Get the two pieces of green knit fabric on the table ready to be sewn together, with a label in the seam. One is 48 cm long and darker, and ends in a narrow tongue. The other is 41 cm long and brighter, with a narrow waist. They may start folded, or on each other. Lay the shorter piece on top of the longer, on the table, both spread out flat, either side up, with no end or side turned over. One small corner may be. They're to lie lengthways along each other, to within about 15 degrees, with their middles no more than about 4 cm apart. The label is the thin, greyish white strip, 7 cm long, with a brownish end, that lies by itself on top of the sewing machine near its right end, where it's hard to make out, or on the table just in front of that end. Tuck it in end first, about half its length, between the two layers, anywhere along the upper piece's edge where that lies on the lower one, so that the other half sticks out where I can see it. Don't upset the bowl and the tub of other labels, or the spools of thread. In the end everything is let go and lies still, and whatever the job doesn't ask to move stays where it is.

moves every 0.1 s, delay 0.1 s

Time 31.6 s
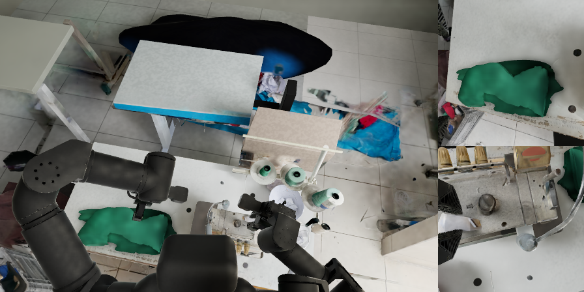C563 R529793317472595512538499593022e587738245 L423759326461592505492502400095e404643306

R499505499
R499506499
R500504499
R499502498
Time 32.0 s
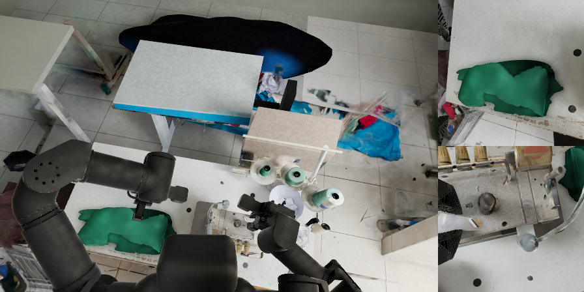C563 R529795317472595512538499593022e586739244 L423759326461592505492502400095e404643306

R500502498
R500502498
R500502498
R499502498
R499502498
R499502498
R500502498
R500502498
R499502498
R499502498
R500502498
R500502498
R499502498500500500515
R499502498500500500515
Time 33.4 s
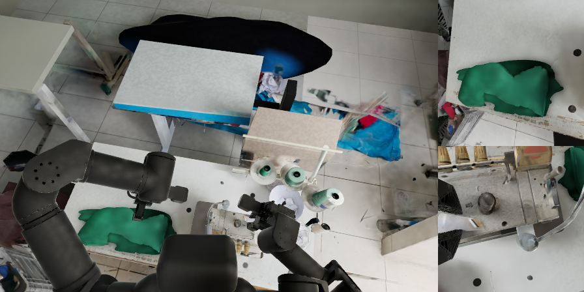C563 R529795317472595513538498593025e586739244 L423759326461592505492502400095e404643306

R499502497499500500511
hold
hold
hold
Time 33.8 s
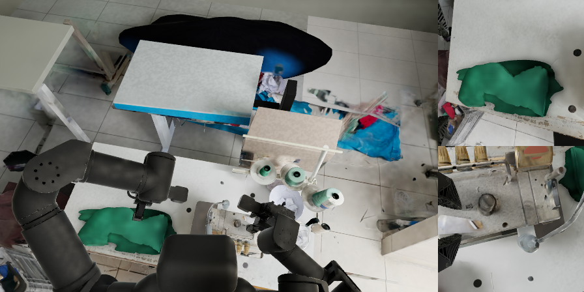C563 R529795316472595512538499593036e586739244 L423759326461592505492502400095e405642306

hold
R500499500
R500498500
R501492500 Le509488496
R502486501 Le512486495
R502482504 L497498503
R502482504
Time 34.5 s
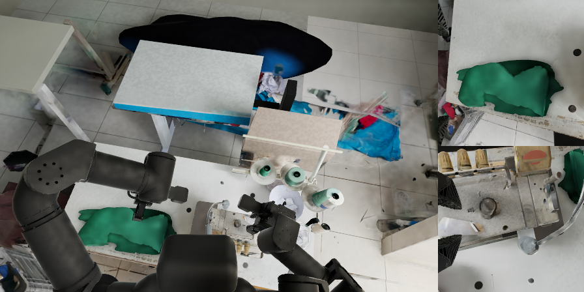C563 R529792315472595511538501592036e587737245 L423759326461592505492502400095e407640305

R502482504
R503482503 Le510490496
R503482503 Le510489496
R507486501 L504498502500501499491
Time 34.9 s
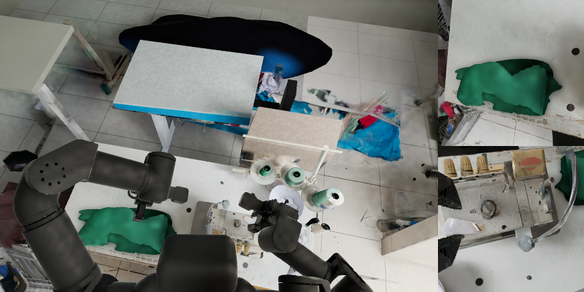C563 R530786315472595511538501592036e590735248 L423759326461592505492502400095e408639305

R511490499 L512500500499501496491
R513492496 L516500500499502495492
R513492495 L516500499499502495500
R513492495 L517501498498503495500
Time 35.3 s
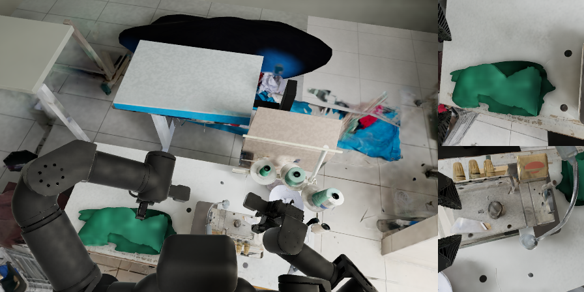C563 R534783313472595511538500593036e593733246 L428759326466594505490502400085e407638304

R514492495 L516501499498503495500
R512493496 L514500498499502495500
R512495496 L513500498499502495492
R513496495e509490486 L514500498498502496492
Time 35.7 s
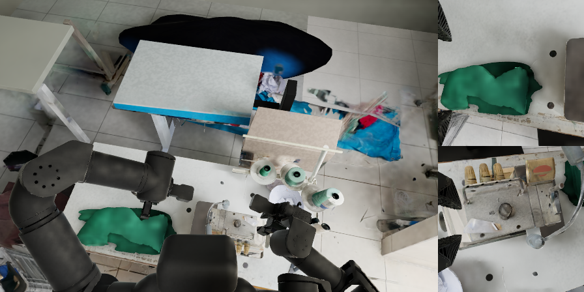C563 R538781311472595512538500593036e596730241 L433759326473596505487501401084e406638304

R514496494e510489485 L515501498498502496493
R515495494 L516501500499502495500
R514495494 L515501498498502495500
R514496494 L514501498498502495500
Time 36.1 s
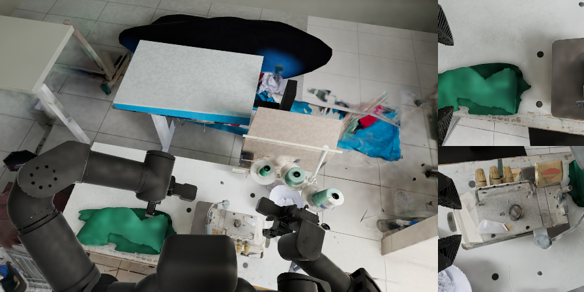C563 R544779308471595511538500593036e599727235 L439759326478598503485500401077e405638303

R515496494 L515501498498502496500
R511497495 L511501498498502497500
R510498494 L512501498499502496491e497503501
R510499492 L514501497499502496491e496504501
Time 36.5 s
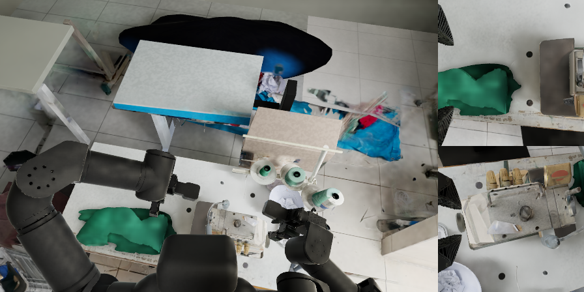C563 R548779306472595512538500593036e599725229 L443759327484599503483500401076e404639303

R512501491 L515502496498503496492
R512502490e502490480 L515502497497503495500
R512501490e502490480 L515501497498502495500
R513500490 L515501498498502495500
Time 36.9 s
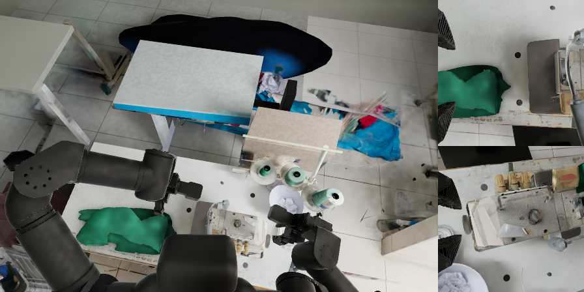C563 R553780302472595512538500593036e599723221 L449759326490599501480499402068e402640304

R512501491 L516501498498503495500
R508501494 L511501498499502497500
R509502493 L511501497498502497491
R510502492 L513501497498502496491
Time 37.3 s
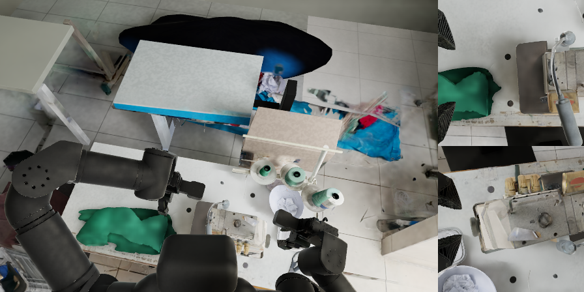C563 R556780299471595512537500593036e598721214 L453759326495600500477499403066e402641304

R511503490 L515501498498502496493
R511503490 L515501498498502495500
R511503490 L515501497498503495500
R512503490 L514501497498503496500
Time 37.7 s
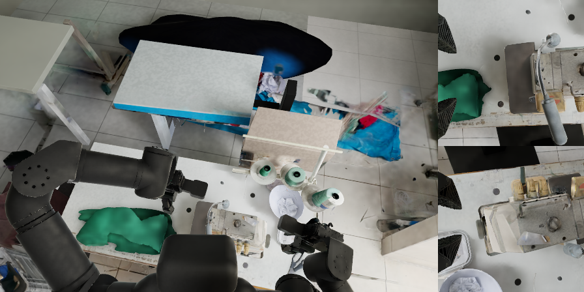C563 R560782295471595512537500593036e595719207 L458760327501600498475499403060e401643304

R512503490 L515501497498502496500
R510503492 L513501497498502496500e499505503
R510503492 L513501497498502496491e498506503
R511503492 L514501497498502496491
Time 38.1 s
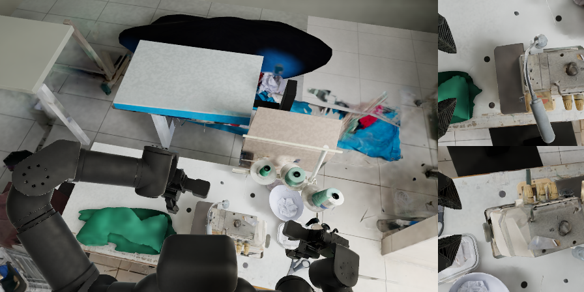C563 R563783291471595512537500593036e593718201 L463760327506600497473499404058e400644305

R512504491 L515501497498503496493
R512504490 L515501497498503495500
R512504490 L515501496498503495500
R512504490 L515501496498502496500
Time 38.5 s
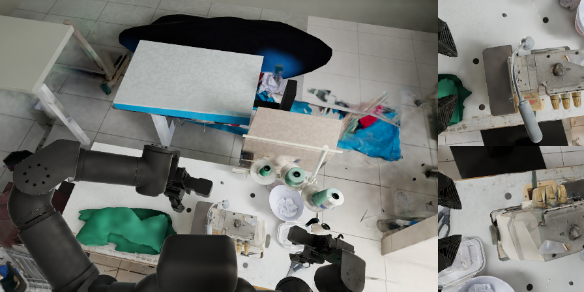C563 R568785287471595512537500593036e590716196 L468760327512599495470499405051e400646306

R512503490 L516501497498502496500
R509502493 L513501497498503496500
R510504494 L512501496498503496491
R511505494 L513501496498502496491
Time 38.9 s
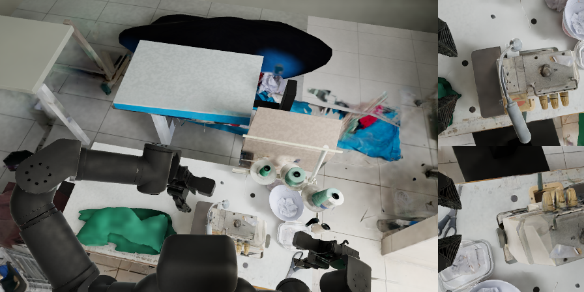C563 R571787284471595512537500593036e587714192 L473760327517598493468499405049e400648307

R512507492 L515501496498502496493
R512507493 L515501496498503496500
R512506493 L516501496498503496500
R512506493 L516501496498503495500e500509504
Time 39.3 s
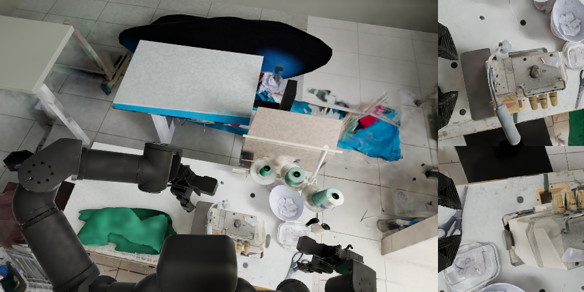C563 R575790281471595512538500593036e586712189 L478760327522597491466499406042e399650308

R512506492 L516501496498503495500e499509504
R510505494 L512501495498502496500
R510505495 L512501495499502498500
R510506495 L514501495
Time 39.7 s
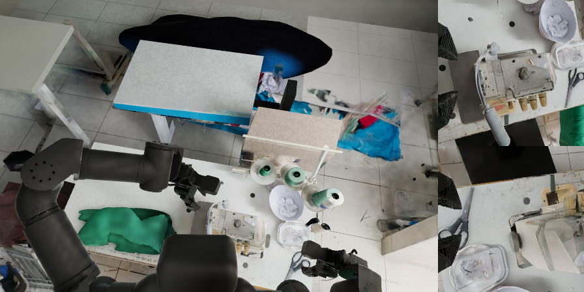C563 R579793278471595512538500593036e585711187 L483760327527596490464500407042e400653309

R512507494 L516501494
R512507493 L516502495499502499500
R512507493 L516502495
R511507493 L516502494
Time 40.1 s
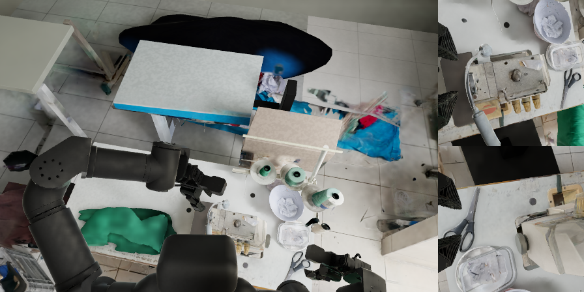C563 R582796275471595512538500593036e584710186 L488761326527596489464500407042e404654311

R511506494 L515501494499502498500
R510505495 L513501495e506505504
R507502498 L512502495
R503500501 L513502494
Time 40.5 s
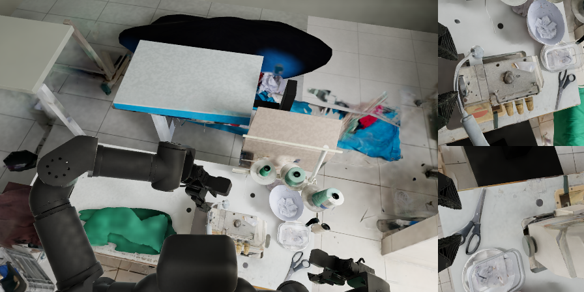C563 R585799273471595512538500593036e584710186 L492761326529595489463501407042e406655312

R502498502 L512502494
R502498502 L510501495
R502498502 L510501495
R502498502 L509502495
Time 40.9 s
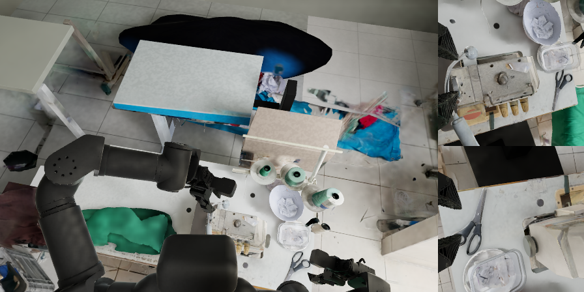C563 R586799273472595512538500592036e584710186 L496761325529595489463500407042e409656314

R501499502 L508502495
L508501495
L508501495
L507501495
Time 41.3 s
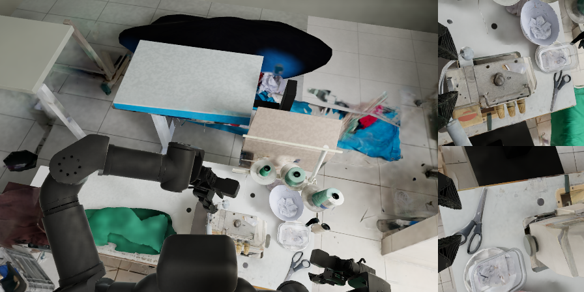C563 R586799273472595512538500592036e584709186 L499762325529595489463500407042e411656314

L506501495
L507501496
L507501496
L507501495
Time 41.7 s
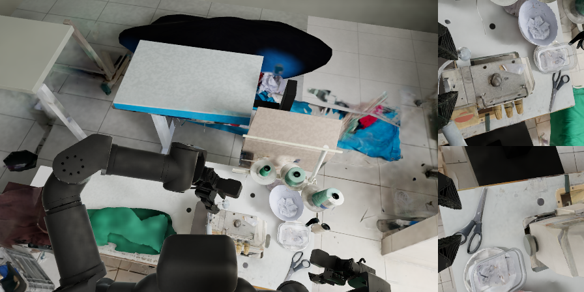C563 R586799273472595512538500593036e584709186 L500762324529595489463500407042e413657315

L507501495e504505502
L507502495e504506503
L507502494
L507501495
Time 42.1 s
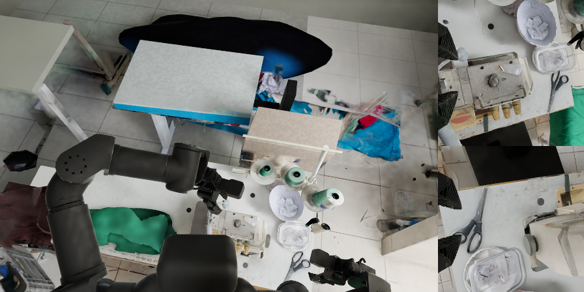C563 R586799273472595512538499593036e584710186 L502762324529595489463500407042e414658316

L506501496
L504501496
L503501496
L503500496
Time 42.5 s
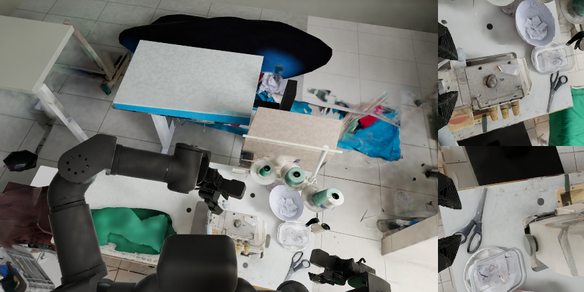C563 R586799273472595512538499593036e584710186 L503762324529595489463500407042e415659316

L503500496
L503501496
L501501498
hold
hold
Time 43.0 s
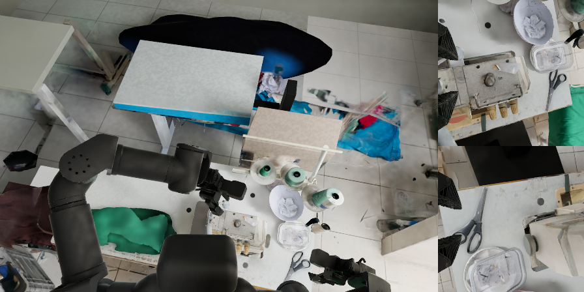C563 R586799273472595512538499593036e584710186 L503762323529595488462500407042e416659316

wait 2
L512509497500501500500
L523518495500503500500
L525520492499504500500
L525521493499503500500
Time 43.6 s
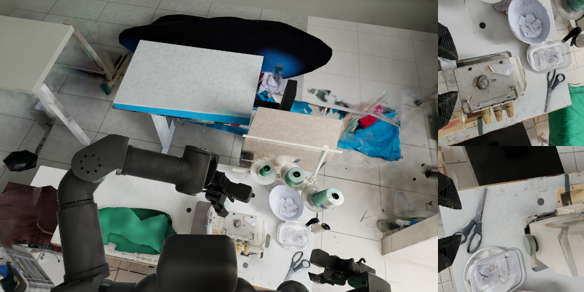C563 R586799273472595512538499593036e584710186 L509766322529595488460501409042e421662317

L527522493500503500500e524530506
L524521492e521531505
L524521489498502500500
L520520493
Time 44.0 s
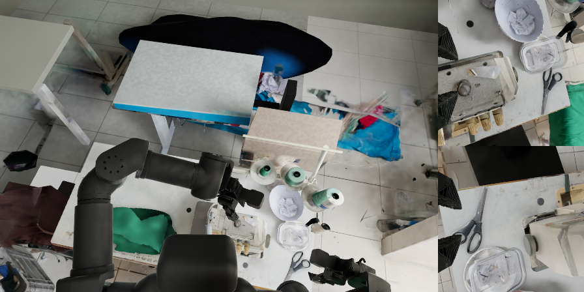C563 R586799273472595512538499593036e584710186 L520776320528595487456501410042e431672319

L515519494499502500500e513525500
L509514496e505523500
L508511493
L507510495
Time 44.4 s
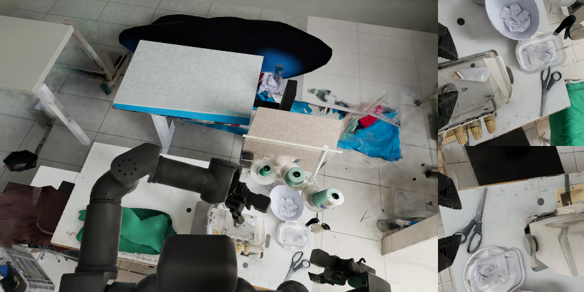C563 R586799273472595512538499593036e584710186 L525782319527595486454500411042e436679320

L505510497
L503510497e499518499
L502509497e498519499
L504507494
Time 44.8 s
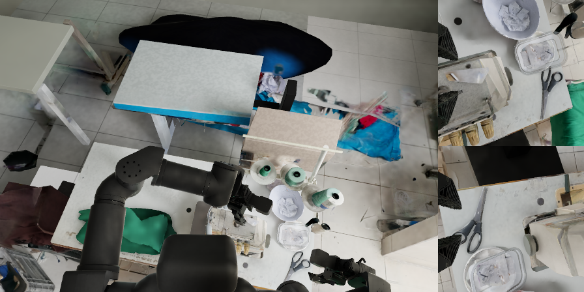C563 R586799273472595512538499593036e584710186 L526785319527595487454501411042e438683319

L503506497
L503506498
L502505498e499513499
L501503499e497512499
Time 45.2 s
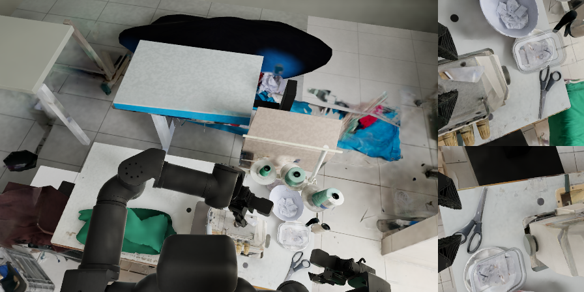C563 R586799273472595512538499593036e584710186 L527788318527595487454501411042e438687319

L501500496
L501499498
hold
hold
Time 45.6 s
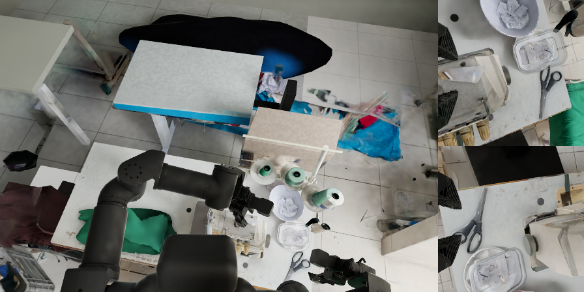C563 R586799273472595512538499593036e584710186 L527788318527595486454500411042e438689319

L500507499501500503500
L500513500503500506500
L500511499502500504500
L502509497501500503500
L500508502502500504500
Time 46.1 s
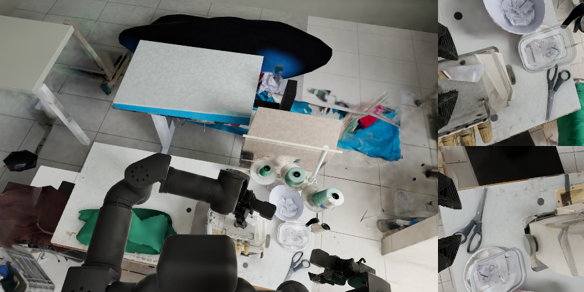C563 R586799273472595512538499593036e584710186 L526791320520598492454502411042e441696317

L504510490499499502500
L504508491499500502500
L503508490
L502509491
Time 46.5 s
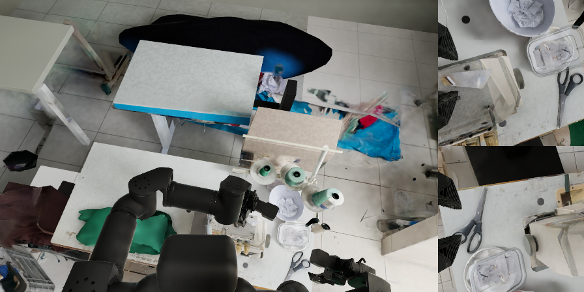C563 R586799273472595512538499593036e584710186 L527794320517598492454501411042e441709313

L501507496
L501502499500499500495
L501498499500499500495
L501498498500500500492
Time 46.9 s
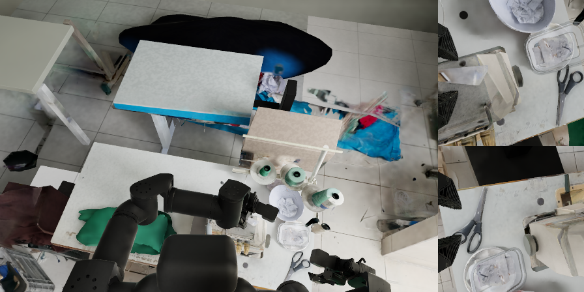C563 R586799273472595512538499593036e584710186 L527796318517598492455500411040e441714310

L501499499500501500492
L501500499500500500492
L501500500500500500492
L501500498499500500492e500496502
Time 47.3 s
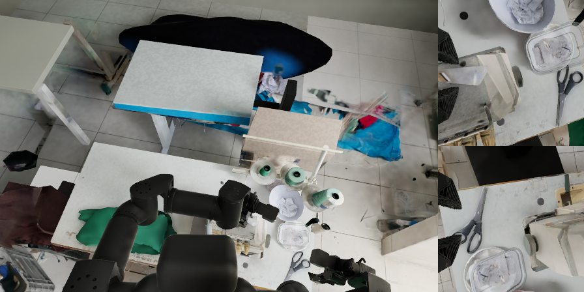C563 R586799273472595512538499593036e584710186 L527796318517598492454500411030e441715310

L501500499500500500492e500495502
L499500502501500500492
L499501501500500500492
L499501499499500500492
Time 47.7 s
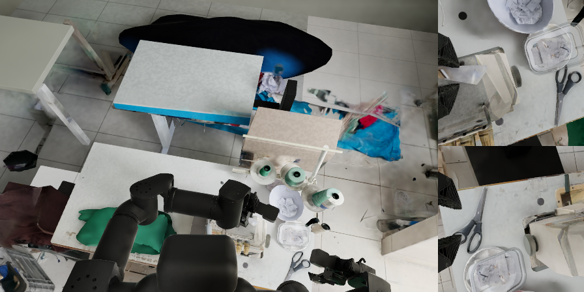C563 R586799273472595512538499593036e584710186 L527795318517598492454501411022e442714310

L499501500500500500492
L499501500500500500495
L499501500500500500506
L495478502
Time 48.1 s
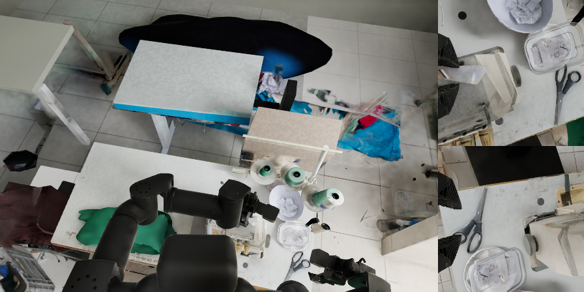C563 R586799273472595512538499593036e584710186 L527795318517598491454500411022e440712311

L490455504
L483446512501502499500
L474452514501505499500
L463459517502506499500
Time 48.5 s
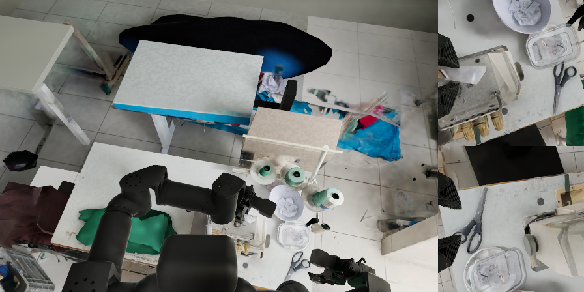C563 R586799273472595512538499593036e584710186 L519779320516598489451498413022e433704315

L458462517502507499500
L461471514501506499500
L468477512501505499500
L469481509501506500500
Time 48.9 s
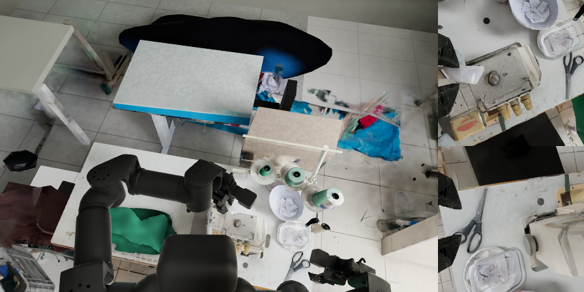C563 R586799273472595512538499593036e584710186 L503767324515598488444499417022e416695317

L482487506501503500500
L480494504501505499500
L471497501500510499500
L462497505500510500500
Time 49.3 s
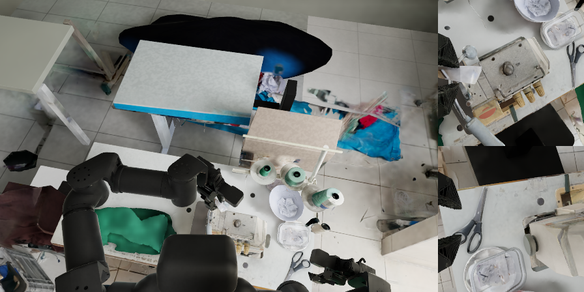C563 R586799273472595512538499593036e584710186 L495764325515598488437500422022e407691316

L477497503501506500500
L478501503501507500500
L471504501500511500500
L463505504500510500500
